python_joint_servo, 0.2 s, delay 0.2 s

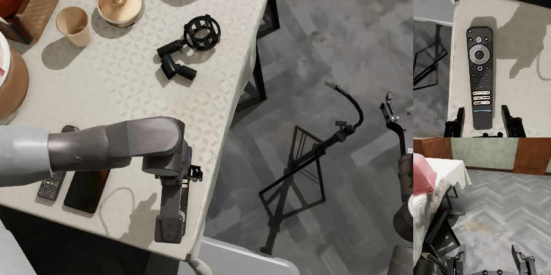R joints 0 12 -1 -101 5 26 6, 567 -242 136, 95 12 -29, 14 -99 3, 70. L joints -69 54 93 -118 23 -12 -78, 298 170 59, 0 0 -100, -22 98 0, 57. Camera 149 66 1008, 25 7 -96, 28 -96 0
right.servo_j([-0.007, 0.214, -0.012, -1.768, 0.088, 0.447, 0.103])
right.gripper.move(0.070)
left.servo_j([-1.211, 0.940, 1.619, -2.057, 0.398, -0.212, -1.366])
left.gripper.move(0.057)

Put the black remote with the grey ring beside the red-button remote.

left.servo_j([-1.172, 0.912, 1.655, -1.999, 0.469, -0.242, -1.305])
